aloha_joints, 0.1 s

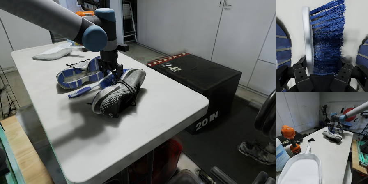R joints -193 -76 110 -124 -90 -22, 545 10 32, 0 1 -100, 16 -99 -1, 63. Camera 139 -602 435, 57 61 -55, 73 -69 0
[-3.375, -1.326, 1.919, -2.162, -1.563, -0.390, 0.75]

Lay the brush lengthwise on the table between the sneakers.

[-3.375, -1.326, 1.920, -2.162, -1.563, -0.390, 0.35]
